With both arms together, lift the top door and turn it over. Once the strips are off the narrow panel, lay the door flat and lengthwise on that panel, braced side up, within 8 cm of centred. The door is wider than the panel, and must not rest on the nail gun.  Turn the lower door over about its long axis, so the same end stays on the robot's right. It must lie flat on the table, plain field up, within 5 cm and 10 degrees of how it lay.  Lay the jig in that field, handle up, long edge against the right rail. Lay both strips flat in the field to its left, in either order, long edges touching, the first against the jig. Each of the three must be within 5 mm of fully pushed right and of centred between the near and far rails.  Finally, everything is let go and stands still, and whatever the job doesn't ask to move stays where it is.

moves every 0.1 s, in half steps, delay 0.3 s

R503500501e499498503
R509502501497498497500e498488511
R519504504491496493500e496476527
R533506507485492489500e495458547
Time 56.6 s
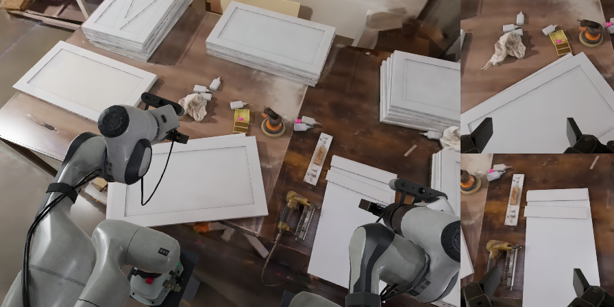C562 R611706313514589542593503463088e542655180 L452700377516587546593503462088e413656230

R549510509476488483500e493438571
R566512515469484480500e495420598
R577518522462480478500e502408621
R584526530458474480500e514400642
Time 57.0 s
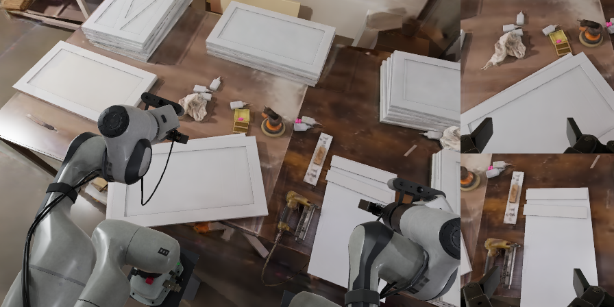C562 R612707313515590540594500465088e542654183 L452700377516587546593503462088e413656230

R590536538452470482500e530398660
R593550546450464487500e548402674
R591562553450458492500e567410684
R590578560450452498500e586424690
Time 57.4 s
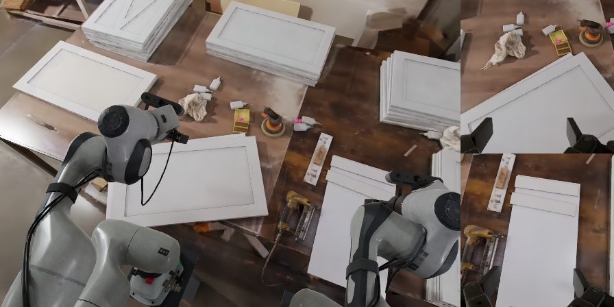C562 R620710315521594527596486476088e542644196 L452700377516587546593503462088e413656230

R587594565450448504500e608440692
R583610571453444512500e629458690
R578624575458440518500e650478682
R571638578465438526500e668500669
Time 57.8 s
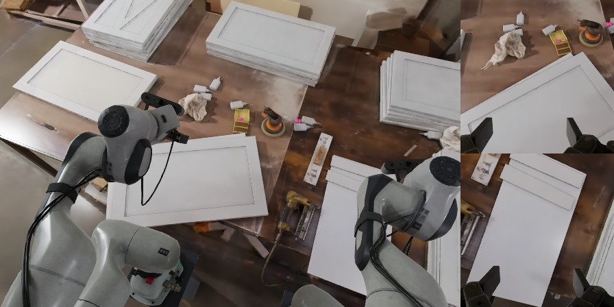C562 R631720321521597508598479501088e549632219 L452700377516587546593503462088e413656230

R561648580472436532500e683522652
R550654579480436538500e691544634
R540656581488438541500e695564616
R530652583498440546500e698582591
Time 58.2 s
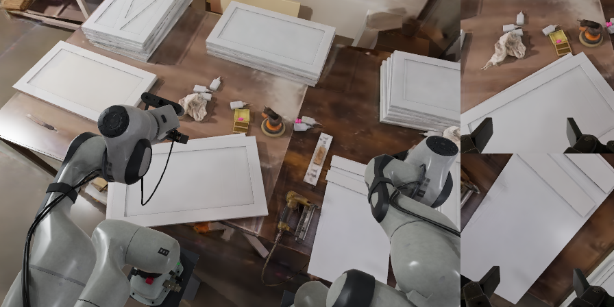C562 R639739330512599493594491533088e568628244 L452700377516587546593503462088e413656230

R523646588509442550500e701600566
R521634588518448551500e694614543
R517620588525454548500e681624525
R514604587532460545500e664630508
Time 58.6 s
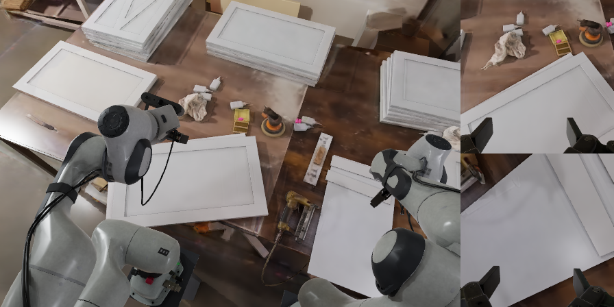C562 R643763340494599487579513560088e593636260 L452700377516587546593503462088e413656230

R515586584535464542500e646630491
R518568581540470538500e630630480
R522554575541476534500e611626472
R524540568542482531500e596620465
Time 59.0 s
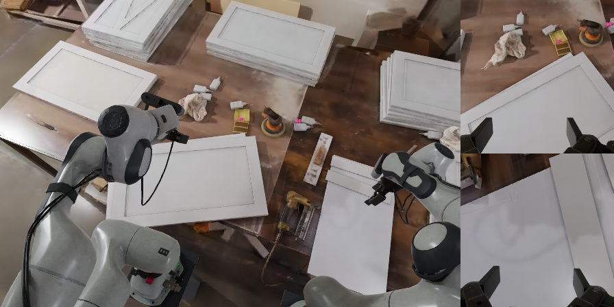C562 R644781350472596494558522578088e618651264 L452700377516587546593503462088e413656230

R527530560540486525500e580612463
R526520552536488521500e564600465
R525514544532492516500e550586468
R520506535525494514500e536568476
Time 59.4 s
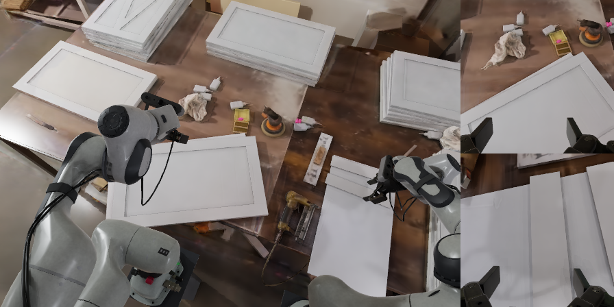C562 R646791359456589508546514588088e634668261 L452700377516587546593503462088e413656230

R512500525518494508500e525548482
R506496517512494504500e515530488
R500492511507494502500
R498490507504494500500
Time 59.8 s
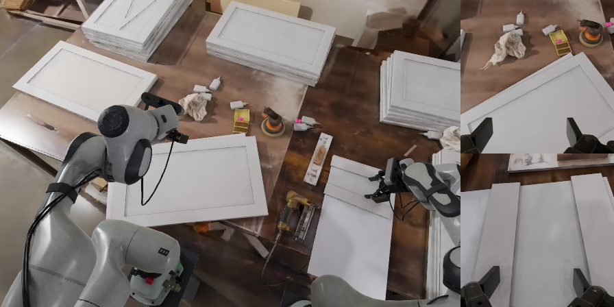C562 R650794364449584520543505590088e641679257 L452700377516587546593503462088e413656230

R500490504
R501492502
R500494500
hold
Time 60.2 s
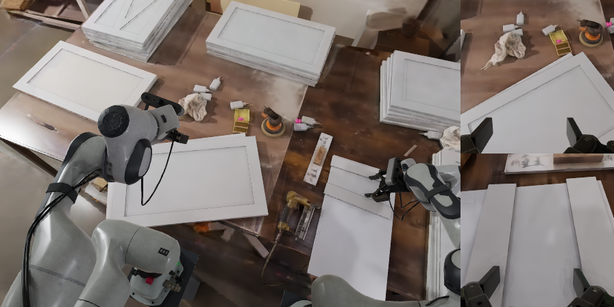C562 R651794366448582522542503590088e642682256 L452700377516587546593503462088e413656230

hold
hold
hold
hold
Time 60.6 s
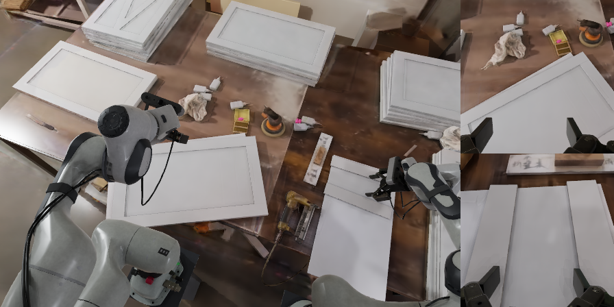C562 R651793366448582522541502591088e642682256 L452700377516587546593503462088e413656230

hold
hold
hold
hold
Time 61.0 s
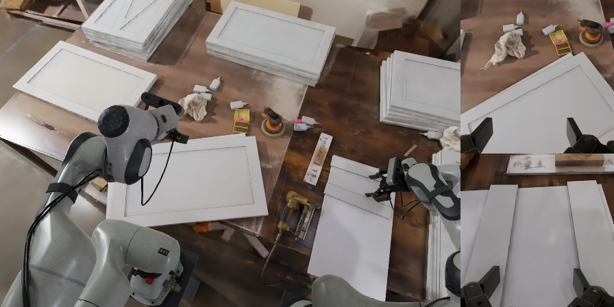C562 R651794366447582522540502591088e643683256 L452700377516587546593503462088e413656230

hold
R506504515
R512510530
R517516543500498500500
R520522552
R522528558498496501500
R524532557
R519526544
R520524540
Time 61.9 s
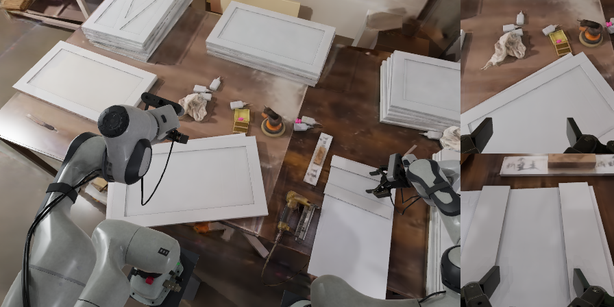C562 R652794371447582522540502592088e643686260 L452700377516587546593503462088e413656230

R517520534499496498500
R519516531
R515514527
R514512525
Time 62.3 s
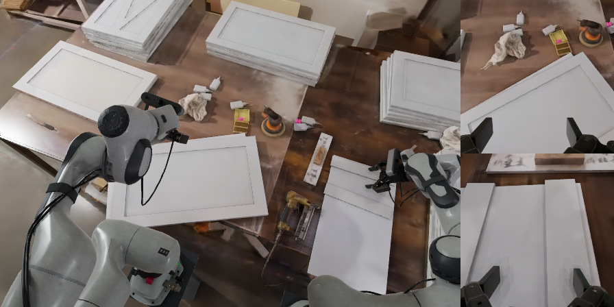C562 R654797377446581520539503592088e642692267 L452700377516587546593503462088e413656230

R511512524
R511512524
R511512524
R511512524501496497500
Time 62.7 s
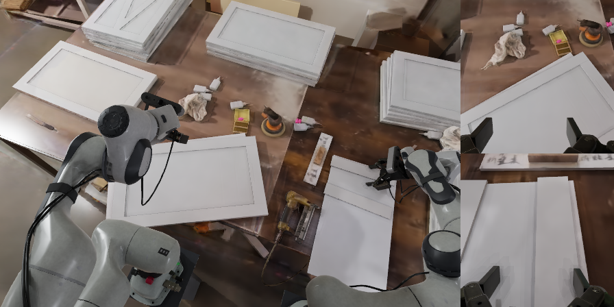C562 R656798381445581520538503593088e641696271 L452700377516587546593503462088e413656230

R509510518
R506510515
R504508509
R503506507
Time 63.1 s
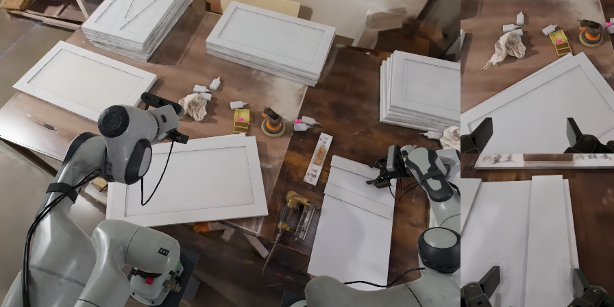C562 R657799383445581520537503593088e640699273 L452700377516587546593503462088e413656230

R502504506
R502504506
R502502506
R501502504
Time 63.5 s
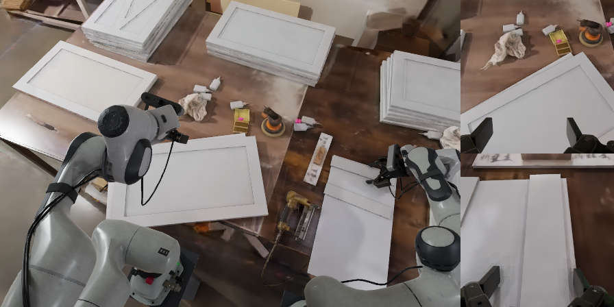C562 R657800384445581520537502593088e640700274 L452700377516587546593503462088e413656230

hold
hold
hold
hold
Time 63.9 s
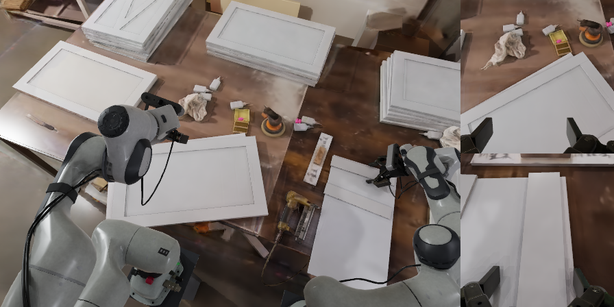C562 R658800384446582519536502593088e639700275 L452700377516587546593503462088e413656230

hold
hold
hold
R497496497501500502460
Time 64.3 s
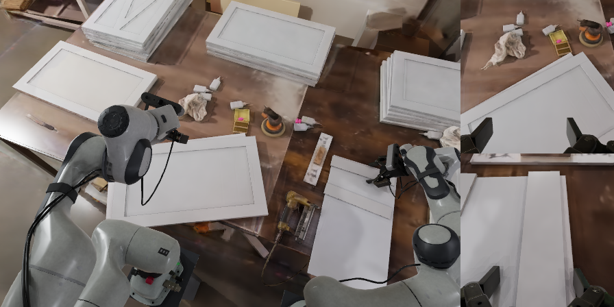C562 R658800384446582519536502593088e639700275 L452700377516587546593503462088e413656230

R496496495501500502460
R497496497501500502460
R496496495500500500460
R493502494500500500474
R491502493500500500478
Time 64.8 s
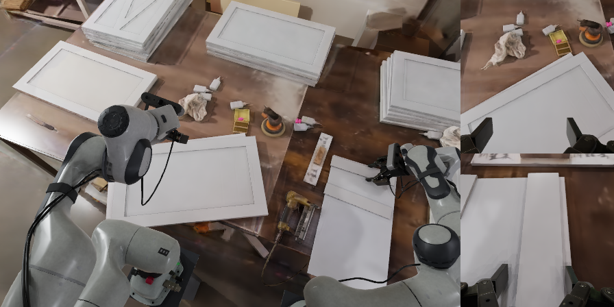C562 R658799385446582519536502593064e639700275 L452700377516587546593503462088e413656230

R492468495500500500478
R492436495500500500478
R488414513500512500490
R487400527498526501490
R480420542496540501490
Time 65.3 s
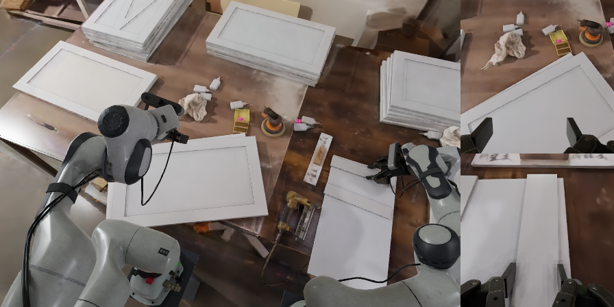C562 R659798385446582520536502593053e639699275 L452700377516587546593503462088e413656230

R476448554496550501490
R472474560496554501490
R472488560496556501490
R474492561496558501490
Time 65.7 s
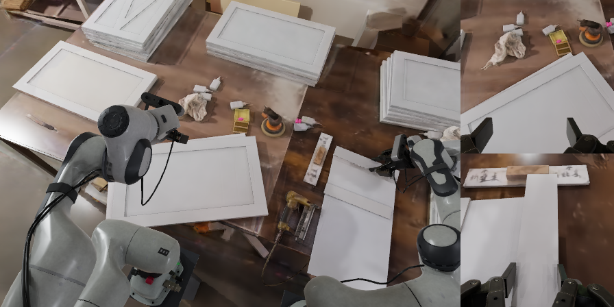C562 R659787391449582526546500589053e639694274 L452700377516587546593503462088e413656230

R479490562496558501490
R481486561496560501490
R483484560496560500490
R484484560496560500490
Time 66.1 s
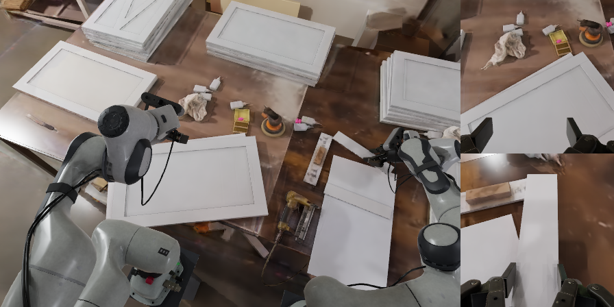C562 R657786403458582539568500573053e638691275 L452700377516587546593503462088e413656230

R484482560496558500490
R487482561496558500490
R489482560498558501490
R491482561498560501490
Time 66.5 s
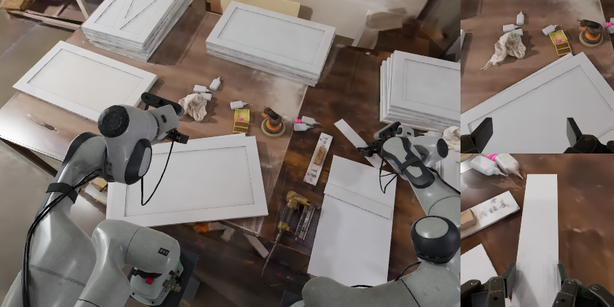C562 R654787414470582550586500551053e634689280 L452700377516587546593503462088e413656230

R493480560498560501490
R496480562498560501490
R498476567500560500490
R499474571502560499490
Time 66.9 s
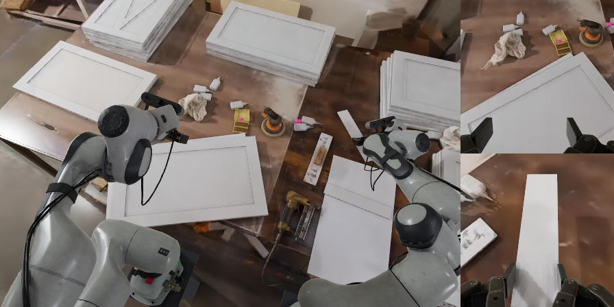C562 R652787425485582555597501526053e627687288 L452700377516587546593503462088e413656230

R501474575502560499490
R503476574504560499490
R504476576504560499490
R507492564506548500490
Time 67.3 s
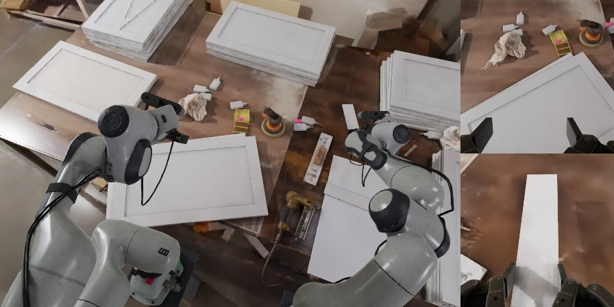C562 R650787435501583555600500498053e615686299 L452700377516587546593503462088e413656230

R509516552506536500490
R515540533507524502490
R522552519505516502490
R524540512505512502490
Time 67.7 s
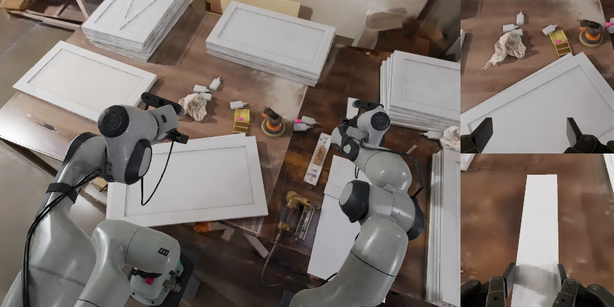C562 R647785444516583553596498473053e602689308 L452700377516587546593503462088e413656230

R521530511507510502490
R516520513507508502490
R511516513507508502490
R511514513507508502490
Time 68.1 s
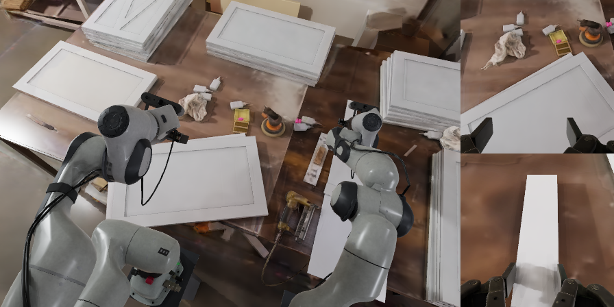C562 R648793446519584551595498468053e600696311 L452700377516587546593503462088e413656230

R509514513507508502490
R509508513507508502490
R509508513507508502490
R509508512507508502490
